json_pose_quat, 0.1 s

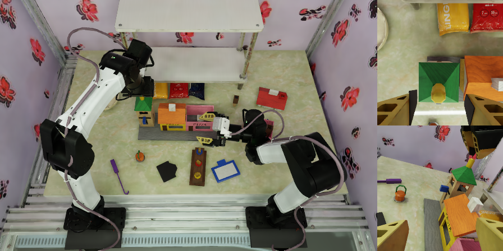R 268 -53 162, 21 97 -9, 92 -16 36, 60. L 386 154 212, 38 -1 -93, -1 -100 0, 45. Camera -166 -4 952, 49 -1 -87, -1 -100 0
{"right": {"position": [0.268, -0.053, 0.162], "rotation": [0.319, -0.480, -0.562, -0.593], "gripper": 0.060}, "left": {"position": [0.386, 0.154, 0.212], "rotation": [0.004, 0.981, -0.007, 0.192], "gripper": 0.045}}

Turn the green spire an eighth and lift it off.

{"right": {"position": [0.268, -0.054, 0.163], "rotation": [0.316, -0.482, -0.561, -0.595]}, "left": {"position": [0.388, 0.156, 0.199], "rotation": [0.002, 0.981, -0.006, 0.192]}}
